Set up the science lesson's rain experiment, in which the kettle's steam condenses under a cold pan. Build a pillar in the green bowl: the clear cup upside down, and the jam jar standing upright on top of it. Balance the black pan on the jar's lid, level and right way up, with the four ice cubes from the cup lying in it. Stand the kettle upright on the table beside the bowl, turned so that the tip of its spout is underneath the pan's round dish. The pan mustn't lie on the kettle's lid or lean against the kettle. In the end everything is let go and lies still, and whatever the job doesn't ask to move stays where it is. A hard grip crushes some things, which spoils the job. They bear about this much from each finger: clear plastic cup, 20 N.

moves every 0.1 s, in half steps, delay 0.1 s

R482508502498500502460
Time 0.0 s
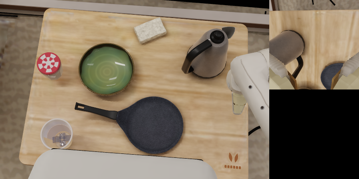C573 R582782338511597521491522403147e579682238

R464514504496500502460
R426528505492500505460
R400538506488500505460
R376544505488498505460
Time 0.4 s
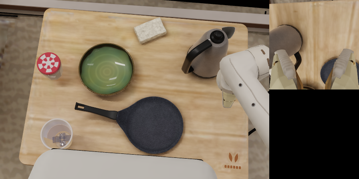C573 R572786339509598517489518402093e579683242

R364544504490498505473
R361538498494498501488
R361534494496500498500
R358526488500500496500
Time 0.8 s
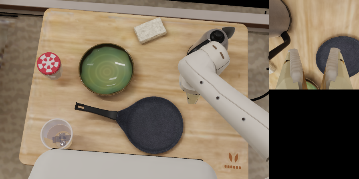C573 R545795338508599510487511402058e575684254

R358520484503500494500
R357518480
R357518480498498498500
R359522480496500500500
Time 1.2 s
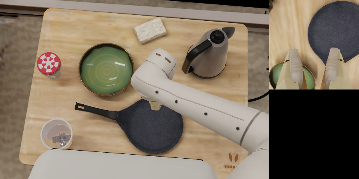C573 R517799335511599511484512402058e567684266

R357526480494500505500
R361528480493500507500
R363530482491500509500
R380526486491500509500
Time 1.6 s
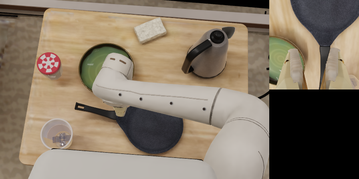C573 R489805331508599506481508402058e557689282

R398522488493500509500
R429516491495500507500
R451510493
R476504496
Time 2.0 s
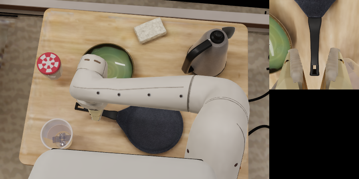C573 R471809329503600502480502402058e550694293

R490500499
hold
hold
R498520502
R496538502500502502500
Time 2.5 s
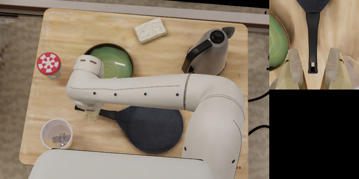C573 R469809329502600502480502402058e548695295

R500556500
R504566498
R504558496
R502544496
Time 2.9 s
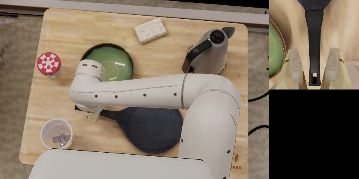C573 R468820329501600502479502402058e548700299

R502524496
R504510496
R504502498
hold
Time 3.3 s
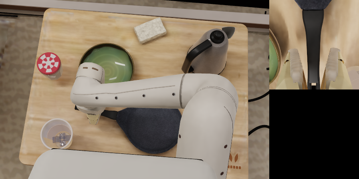C573 R468824329501600502479502402058e547703301

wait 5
R500500500500500500460
R500500500500500500460
R500500500500500500460
R500500500500500500475
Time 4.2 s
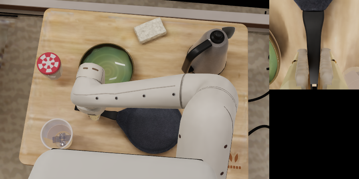C573 R468824329502600502479502402026e547703301

R504498500500490500475
R508498497500480500475
R514496497500470498490
R516494494500462498490
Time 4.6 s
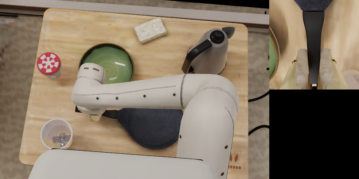C573 R469824328502600502491502400026e548702300

R516496494500460500490
R516496496500460500490
R514498497500462500490
R512498495500464500490
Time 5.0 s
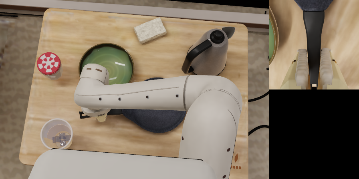C573 R473824327501600502522501402026e549702299

R512500495500472500490
R508500497500478500490
R504498500500488500490
hold
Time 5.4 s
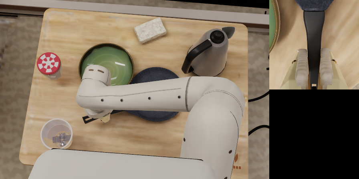C573 R475824325501600502540501408026e550701298

hold
hold
R500498500500500500540
R500498500500500500540
R498482500500500502540
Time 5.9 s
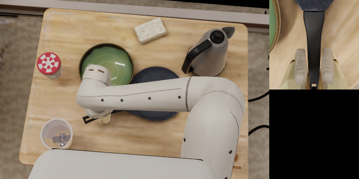C573 R475824325501600502541501409042e550701298

R498466498500502504540
R493448493500506516539
R490436485499508526524
R491454475498516542508
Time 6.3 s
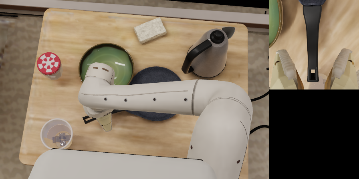C573 R473816324493600501539504408101e555699292

R486478463496520557500
R493498454494524561500
R489506451494526563500
R490508443494528561500
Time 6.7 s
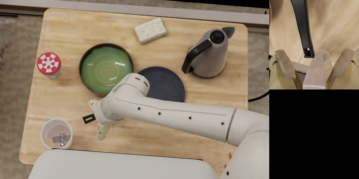C573 R468810317453588503522515404105e575705273

R490506437494530561500
R484508439496534561500
R478512444496538559500
R473518452495538555500
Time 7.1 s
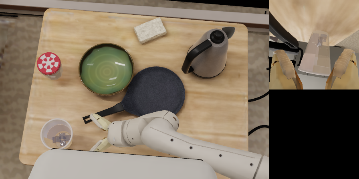C573 R464810306421559517492517402105e594727253

R468522461497540555500
R469524469497538549500
R469524471494534543500
R472520477497522528500
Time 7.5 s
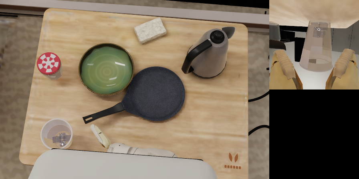C573 R459812301413527542458508409105e601751242

R476522478496516519500
R484512485497506510500
R493508489
hold
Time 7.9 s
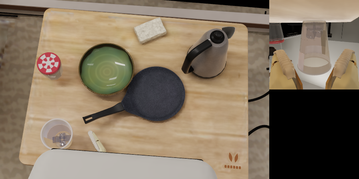C573 R455815298415517550449500414105e600759248

hold
hold
R483504512
R468506521
R448510523
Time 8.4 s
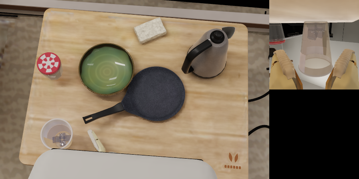C573 R454815300416517551448500414105e599760252

R442512524
R447510517
R457508514
R477504506
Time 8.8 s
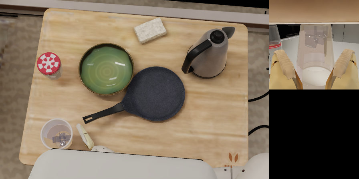C573 R444817305415517551449500414105e592762268

R492502499
hold
hold
R498500500500500500494
R498500500500500500494
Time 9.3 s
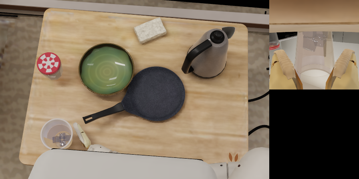C573 R442817305415517550449500414104e590763272

R498500498500500500488
R500500498500500500488
R500500498500500500488
R500500498500500500488
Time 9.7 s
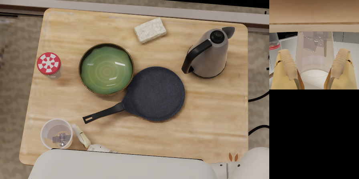C573 R442817306415517550449500414088e589763272

R500500498500500500488
R500500500500500500488
R500500500500500500488
R500500500500500500488
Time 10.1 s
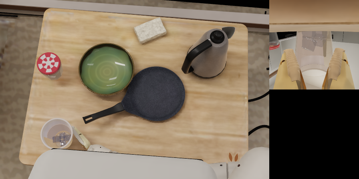C573 R442817305415517550449500414074e589763272

R500500500500500500488
R500500500500500500488
R500500500500500500504
hold
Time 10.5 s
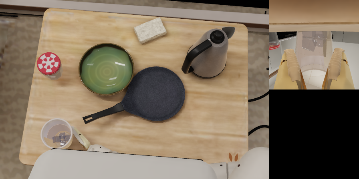C573 R442817305415517550449500414072e589763272

R500488500
R500474500
R498450502
R498438502
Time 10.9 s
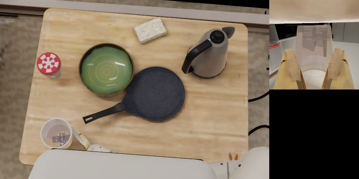C573 R442814305415517550449499414072e589760272

R498448502
R500462502
R500480500
R502492502
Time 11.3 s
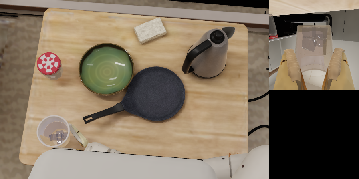C573 R442805305415517550449500414072e589751273

hold
R502496502
R500496502
R500496502
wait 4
R514494503492506505500
R526490503485510508500
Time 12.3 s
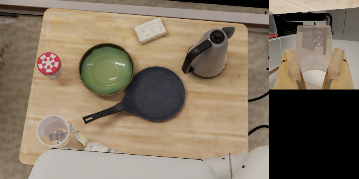C573 R442804305415517551449499414072e590750271

R553494507470520517500
R571496511458526524500
R594506513454530527500
R602508516454532527500
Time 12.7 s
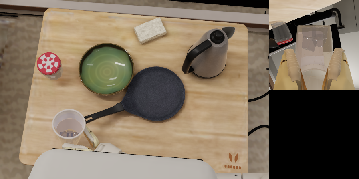C573 R454803307421519558439470426072e597751254

R611514523454534527500
R609514527454532527500
R607514539454532527500
R601510548454530527500
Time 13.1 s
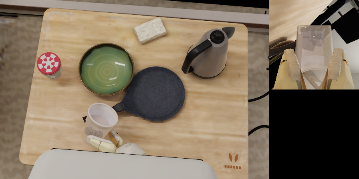C573 R476807312430526566436435458072e604751227

R583506548460526522500
R569504545466522518500
R548502533477514512500
R532502523485508508500
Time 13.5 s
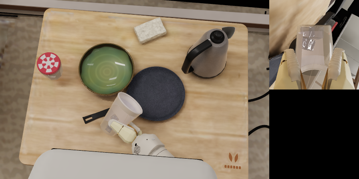C573 R491808321437535569444418490072e604742219

R515504511492504505500
R505502506
hold
hold
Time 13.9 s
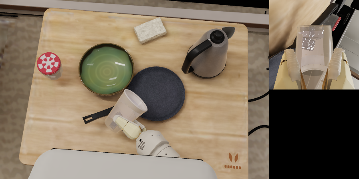C573 R494809323438536569447416496072e604740219

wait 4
R503498506491504511500
R505498512482508524500
R508496517479512532500
R510496519477514534500
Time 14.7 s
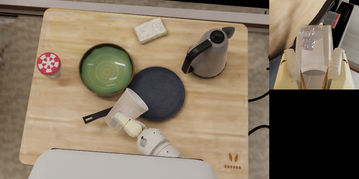C573 R495809325436535569457410505072e604742218

R510496517479512532500
R510496517483510530500
R510498515485510526500
R509498513484510524500
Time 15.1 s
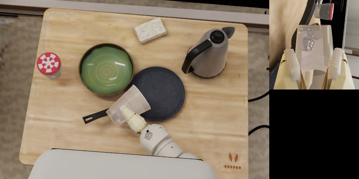C573 R497809328434530569479405522072e604749216

R509496511486508522500
R511496511490506519500
R511496509490506517500
R509498509490508517500
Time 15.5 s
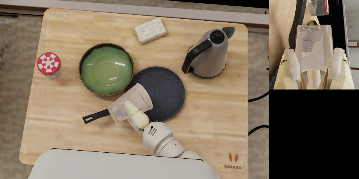C573 R499809330433527570495405532072e604752215

R509494509489506515500
R509494509489506515500
R511492509491506515500
R511492509490506517500
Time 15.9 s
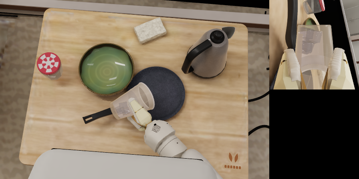C573 R501808332433525570507408539072e604754214

R513492509490506517500
R511490509489506515500
R513488511488508517500
R517484512488508519500
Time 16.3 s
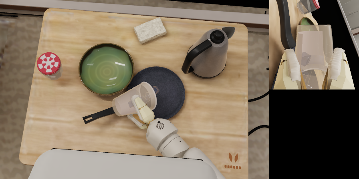C573 R502807334433522571520413546072e604755213

R522478514486508524500
R524472514485510526500
R528462517483512528500
R530454519479512530500
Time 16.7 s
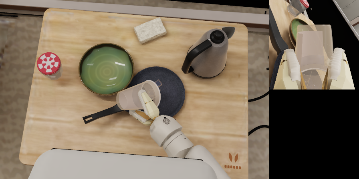C573 R506803336434519573538425553072e604754211

R511454531480508536500
R490456541480506540500
R453470555480500544500
R430478565483496546500
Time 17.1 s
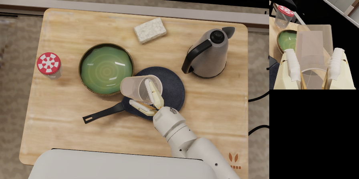C573 R507795343434512574560448561072e603754215

R413484575481494548500
R410484582481496546500
R411490577480496542500
R417496571480494540500
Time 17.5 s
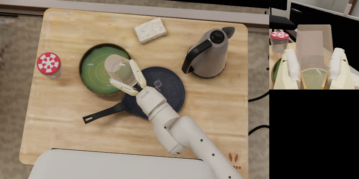C573 R491791359431500572571479567072e600770234

R439524552487496527500
R455546535490496519500
R476550517493498511500
R486540505
